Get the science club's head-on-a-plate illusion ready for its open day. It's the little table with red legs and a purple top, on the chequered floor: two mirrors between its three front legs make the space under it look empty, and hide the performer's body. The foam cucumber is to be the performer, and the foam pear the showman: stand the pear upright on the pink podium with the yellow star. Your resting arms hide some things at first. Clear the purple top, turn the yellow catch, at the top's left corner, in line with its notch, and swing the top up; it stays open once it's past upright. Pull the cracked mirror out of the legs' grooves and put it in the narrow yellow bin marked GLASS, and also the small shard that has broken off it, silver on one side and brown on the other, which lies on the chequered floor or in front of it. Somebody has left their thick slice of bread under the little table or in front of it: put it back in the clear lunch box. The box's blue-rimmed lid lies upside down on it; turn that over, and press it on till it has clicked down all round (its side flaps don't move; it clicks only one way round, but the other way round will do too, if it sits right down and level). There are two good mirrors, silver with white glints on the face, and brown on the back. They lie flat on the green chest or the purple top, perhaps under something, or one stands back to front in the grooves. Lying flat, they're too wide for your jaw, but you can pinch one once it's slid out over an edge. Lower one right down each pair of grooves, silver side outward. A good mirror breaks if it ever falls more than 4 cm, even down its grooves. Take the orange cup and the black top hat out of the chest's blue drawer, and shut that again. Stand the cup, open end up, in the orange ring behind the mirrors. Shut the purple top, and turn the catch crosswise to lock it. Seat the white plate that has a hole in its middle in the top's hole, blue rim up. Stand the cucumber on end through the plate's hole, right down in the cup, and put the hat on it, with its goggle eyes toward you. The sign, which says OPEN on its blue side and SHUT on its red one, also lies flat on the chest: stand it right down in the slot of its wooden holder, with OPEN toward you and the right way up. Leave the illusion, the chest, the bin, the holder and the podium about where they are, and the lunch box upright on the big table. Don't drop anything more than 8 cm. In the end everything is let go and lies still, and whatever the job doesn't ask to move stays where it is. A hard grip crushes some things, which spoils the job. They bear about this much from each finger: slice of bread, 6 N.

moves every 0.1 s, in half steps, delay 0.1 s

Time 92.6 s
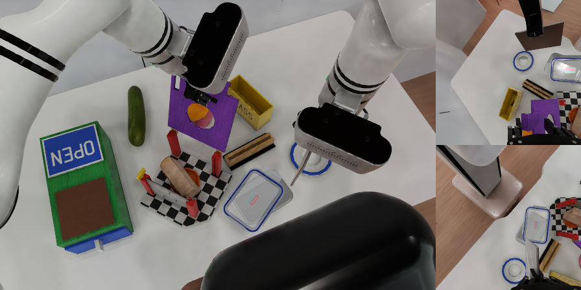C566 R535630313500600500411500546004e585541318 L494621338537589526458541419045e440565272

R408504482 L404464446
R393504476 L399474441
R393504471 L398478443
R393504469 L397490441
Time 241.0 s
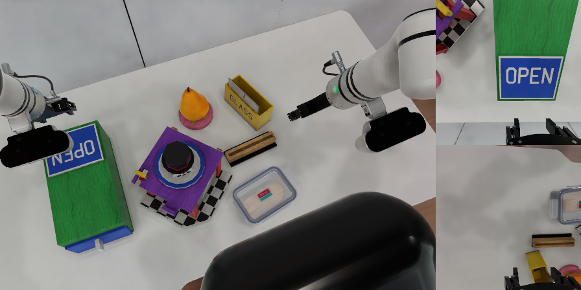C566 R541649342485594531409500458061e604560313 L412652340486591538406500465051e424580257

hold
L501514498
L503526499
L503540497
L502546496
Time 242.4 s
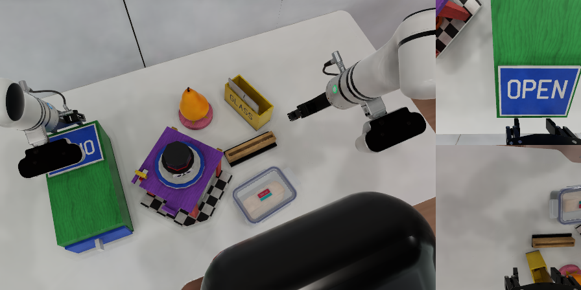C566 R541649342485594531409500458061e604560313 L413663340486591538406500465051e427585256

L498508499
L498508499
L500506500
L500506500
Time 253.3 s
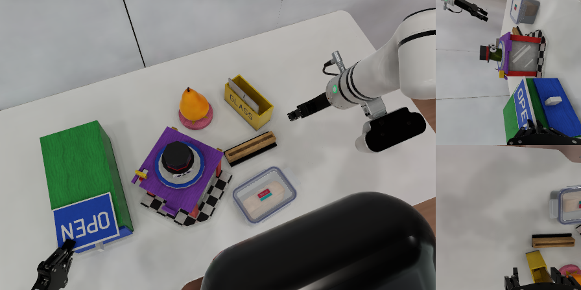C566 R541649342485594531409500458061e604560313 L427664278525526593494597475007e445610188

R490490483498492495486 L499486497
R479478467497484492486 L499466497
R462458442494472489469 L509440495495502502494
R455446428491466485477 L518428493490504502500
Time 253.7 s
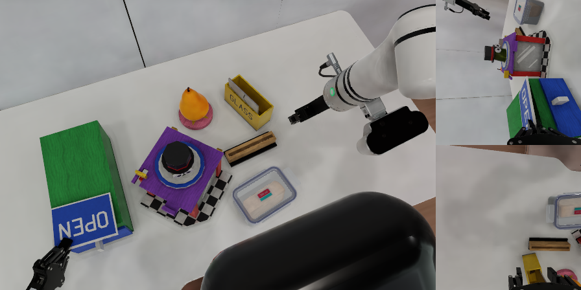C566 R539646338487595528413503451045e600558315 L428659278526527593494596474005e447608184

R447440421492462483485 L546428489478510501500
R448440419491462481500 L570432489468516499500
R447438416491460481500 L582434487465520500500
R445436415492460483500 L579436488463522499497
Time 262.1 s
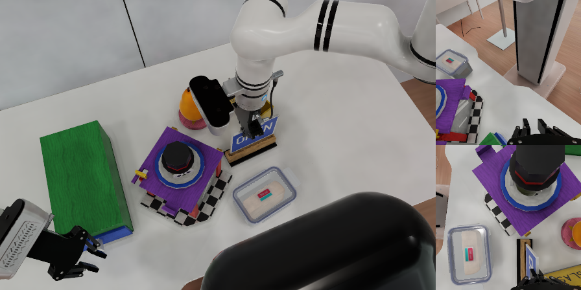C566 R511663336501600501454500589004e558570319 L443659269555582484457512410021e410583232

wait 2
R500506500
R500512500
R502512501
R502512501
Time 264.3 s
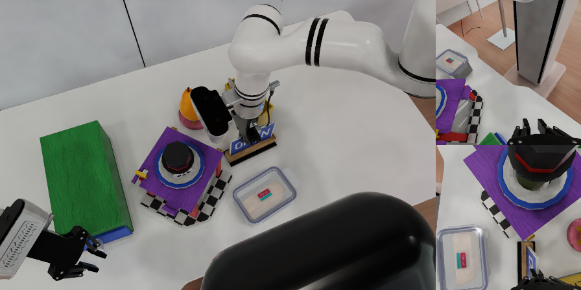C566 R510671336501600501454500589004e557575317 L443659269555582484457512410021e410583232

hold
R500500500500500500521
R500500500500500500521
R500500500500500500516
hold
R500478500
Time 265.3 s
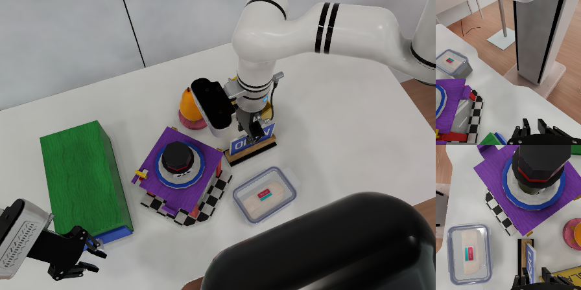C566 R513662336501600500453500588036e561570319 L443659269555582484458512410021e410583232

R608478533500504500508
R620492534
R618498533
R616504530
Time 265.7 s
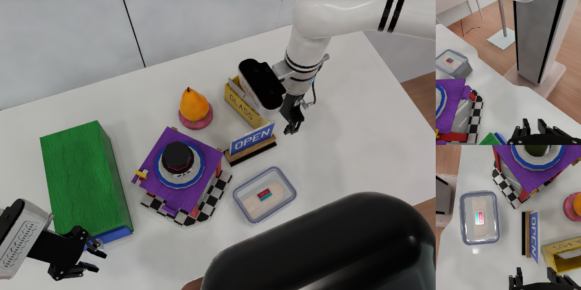C566 R533659342501600501453500588049e579567320 L443659269555582484458512410021e410583232

R612508528
R589506521
R569504517
R534500508e526506490
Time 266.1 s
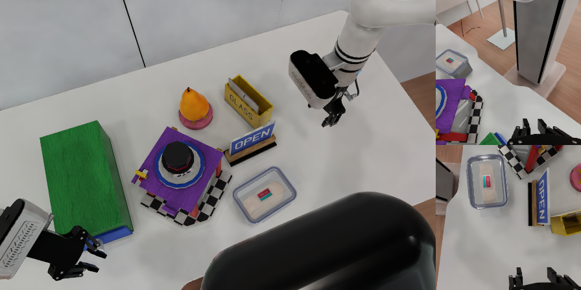C566 R552660347501600501454500589049e593566318 L443659269555582484458512410021e410583232

R514500502e513508495
hold
hold
hold
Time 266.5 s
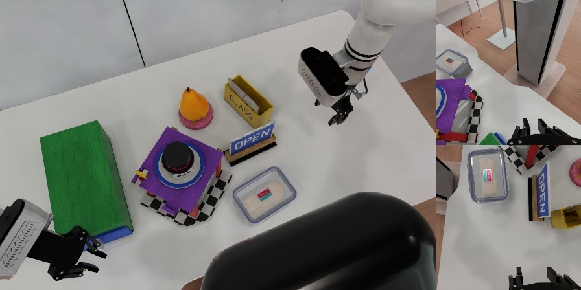C566 R555660348501600501455500589049e595566317 L443659269555582484458512410021e410583232

hold
hold
hold
hold
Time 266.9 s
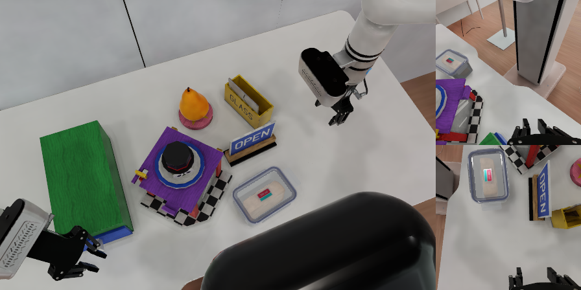C566 R555660348501600500455500589049e595566317 L443659269555582484458512410021e410583232

hold
hold
hold
hold
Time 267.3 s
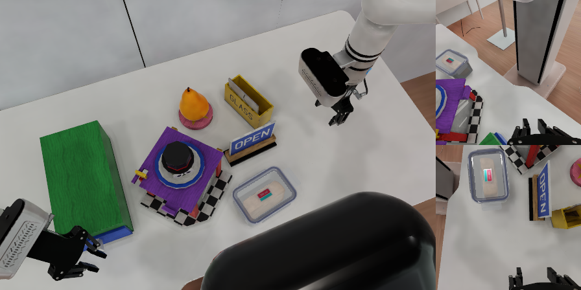C566 R555660348501600500455500589049e595566317 L443659269555582484458512410021e410583232

hold
hold
hold
hold
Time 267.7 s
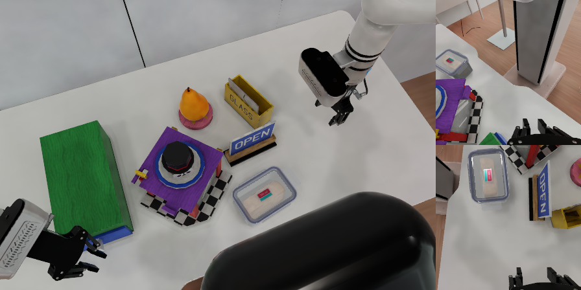C566 R555660348501600500455500589049e595566317 L443659269555582484458512410021e410583232

done
